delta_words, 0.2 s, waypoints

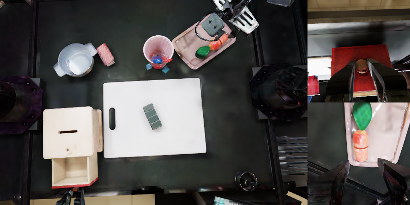R 228 603 343, 2 100 -2, -64 3 77, 47. L -249 657 -167, -6 81 59, -100 -1 -8, 17. Camera 712, -1 99 17, 100 1 0

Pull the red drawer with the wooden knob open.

R up 1 tipaway 0 open 1 L left 1 up 2 near 5 tipnear 1 close 6
